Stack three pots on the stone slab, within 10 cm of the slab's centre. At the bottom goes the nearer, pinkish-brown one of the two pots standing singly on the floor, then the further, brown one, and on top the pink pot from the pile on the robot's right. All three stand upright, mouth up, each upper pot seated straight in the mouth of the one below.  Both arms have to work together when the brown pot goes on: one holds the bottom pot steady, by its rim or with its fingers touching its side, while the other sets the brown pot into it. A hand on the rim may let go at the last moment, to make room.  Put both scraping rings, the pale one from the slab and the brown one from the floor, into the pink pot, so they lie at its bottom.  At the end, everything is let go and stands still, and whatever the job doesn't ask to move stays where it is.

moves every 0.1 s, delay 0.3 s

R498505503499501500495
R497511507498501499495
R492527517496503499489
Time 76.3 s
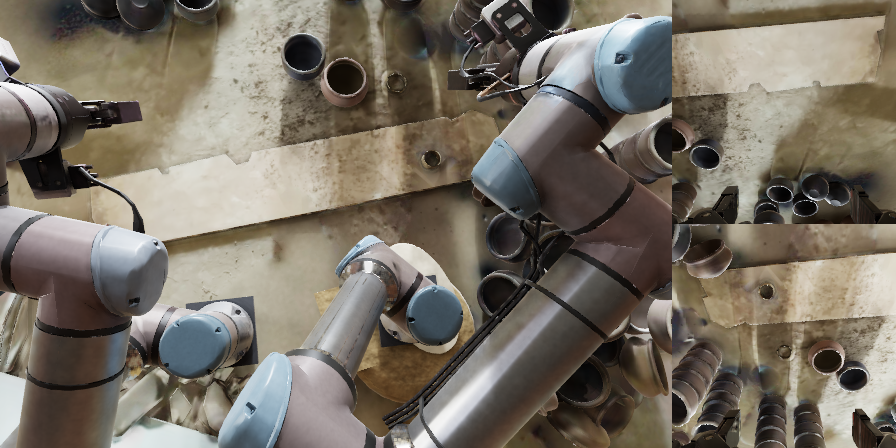C579 R565638336497587549401503490087 L419641319496588547401501490088

R488541526494504498489
R482558537491506497487
R478571546489507496489
R474580551488508496487
R472585555487509495490
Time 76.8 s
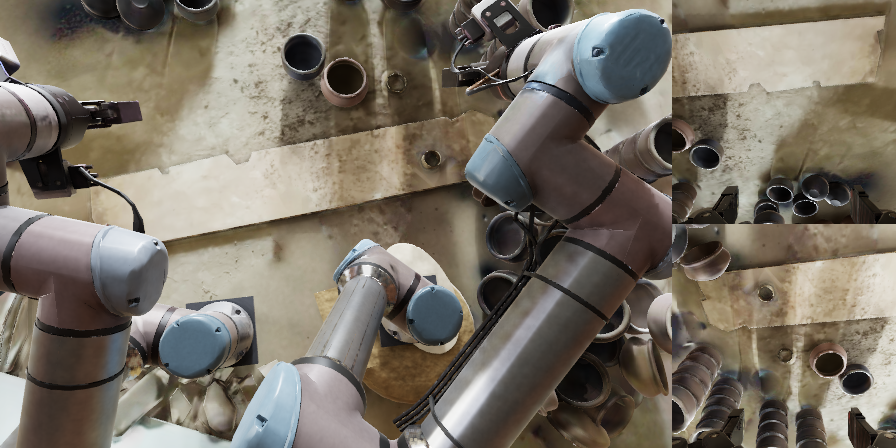C579 R564643339499588547400503492080 L419641319496588547401501490088

R471588556487509495487
R470589556487509495489
R470590556487509495487
R470590556486510495489
R471589557487510495487
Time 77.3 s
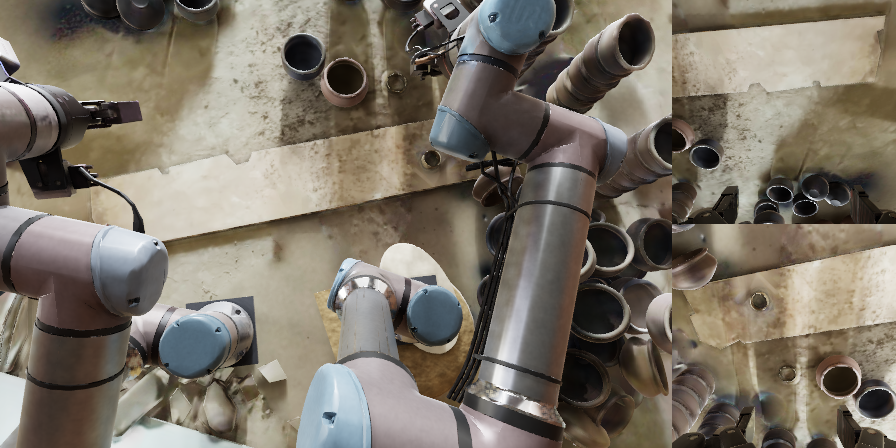C579 R557666355506594535400507499067 L419641319496588547401501490088

R471589557486510495489
R471590557487509495487
R471590557486509495489
R471590557486509495488
R471590557486509495490
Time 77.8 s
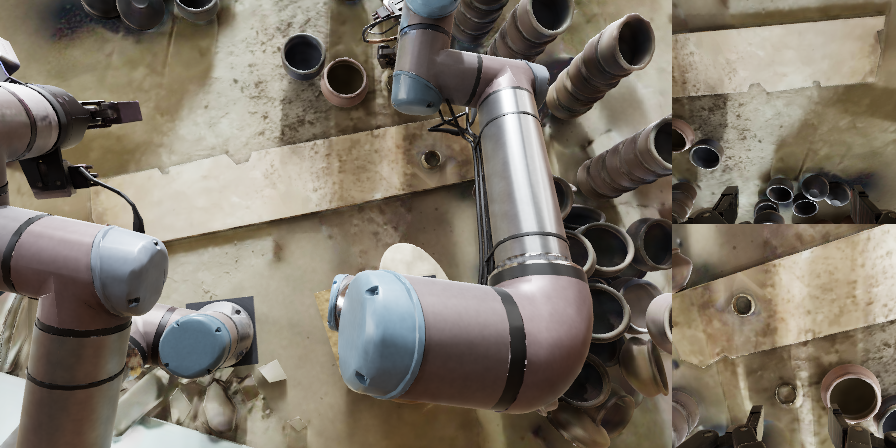C579 R549693371513597520401512508053 L419641319496588547401501490088

R471591556487509495493
R472592555488508495495
R474588550491506496500
R477583545493505497500
R482568535496503498500
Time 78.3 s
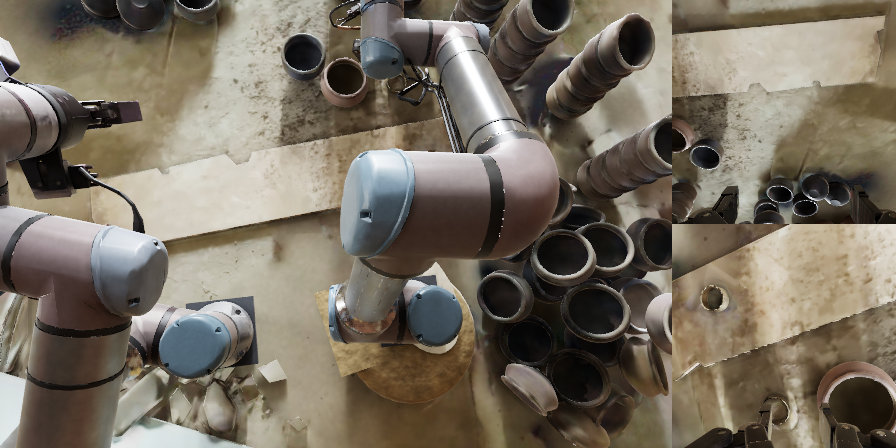C579 R540720389519598504403518515040 L419641319496588547401501490088

R486553526498502499500
R491535517
R494521510
R497511505
R498506503
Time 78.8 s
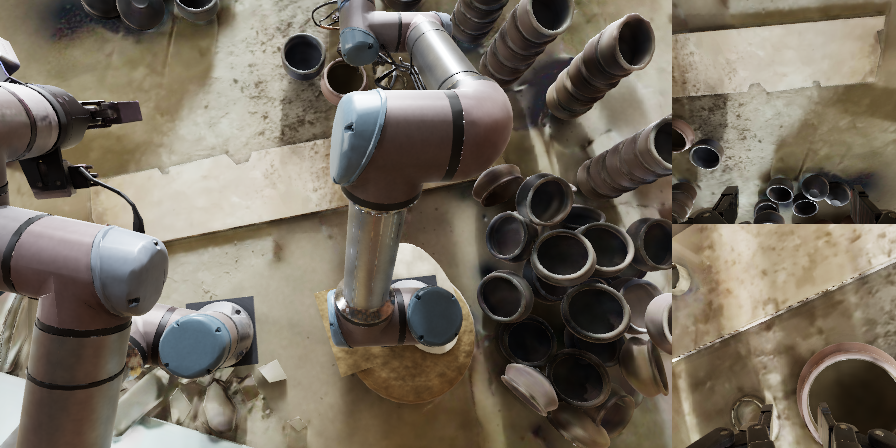C579 R534742401522597496404522518039 L419641319496588547401501490088

R499502501
hold
hold
R501498499
R501498499
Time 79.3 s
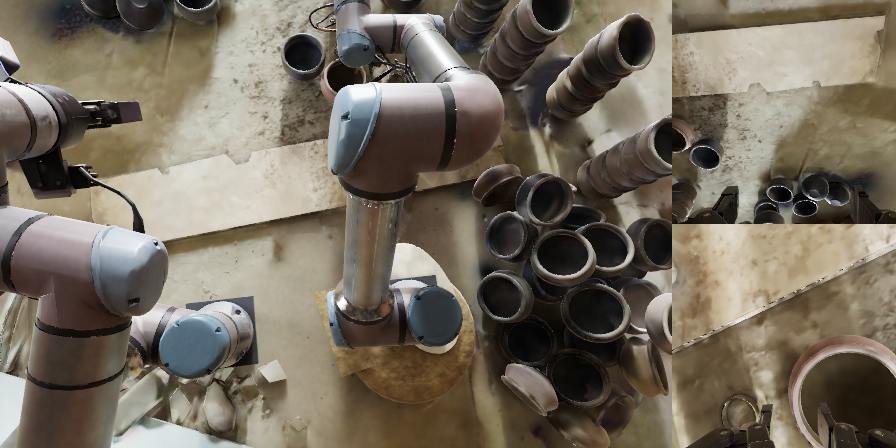C579 R533747403522597496404523519039 L419641319496588547401501490088

R501498499
hold
R501498500
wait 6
R500506501
R501511501
R503525501
R506538500
R508546499
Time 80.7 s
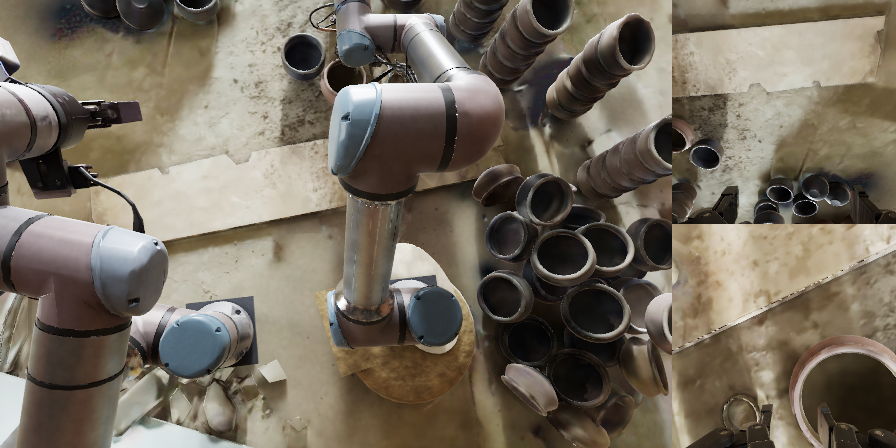C579 R533746403522597496404523519039 L419641319496588547401501490088

R509551498
R509547497
R508542497
R506533497
R505525498
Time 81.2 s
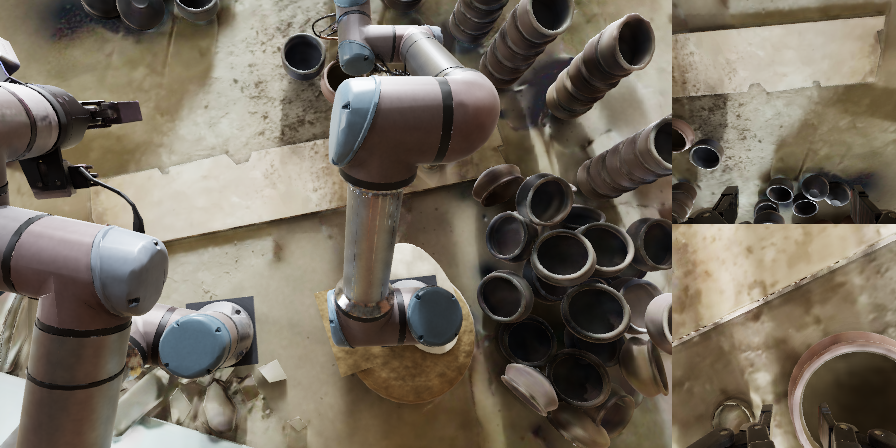C579 R535756403522597496404522519039 L419641319496588547401501490088

R503517498499500500462
R502511498499500500462
R501507498499500500462
R500504498
R500503499500500500473
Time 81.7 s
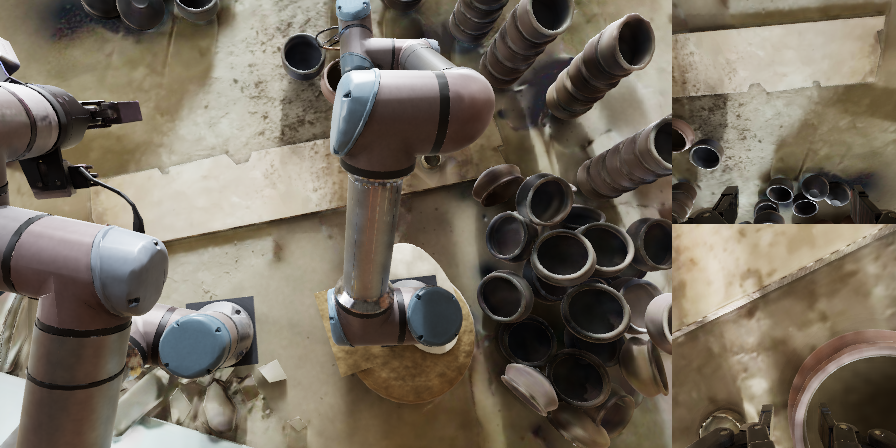C579 R537765403522597496404522519039 L419641319496588547401501490088

R500502499500500500488
R500502499500500500489
R500502499500500500489
R500502499
R500502499
R499502499
R499502499
R499502499
R499502499
R499502499
R500502499
R500502499
R499502499
R499502499
R499502499
R499502499
R499502499
R500502499
R500502499
R500502499
R499498499 L501506501498498498500
R499495499 L501512503497496497500
R499485497 L503529507491490491500
R498475495 L504545511487484487500
R494466484 L506564515481477481500
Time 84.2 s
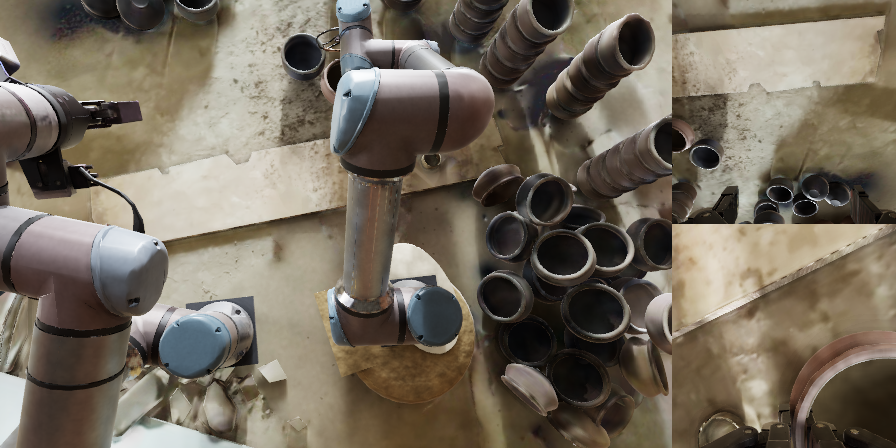C579 R537766403522597496404523519012 L419641319496588547401501490088

R489460473500500500490 L507578518477472477500
R481464452500500500490 L508587521474469474500
R475469435500500500490 L509593522472467473500
R470478421 L509595522472466472500
R466485413 L510596522471465472500
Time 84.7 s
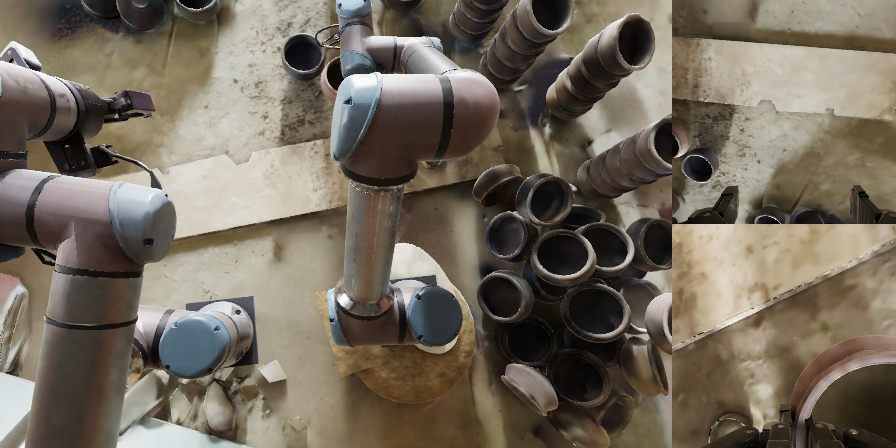C579 R536759399522597495404523519011 L420655323503594533405513472088

R464491407 L510596523471465471500
R464495405 L510596523471465471500
R464497404 L510596523471465471500
R464498403 L510596523471465471500
R465502407 L510596523471465471500
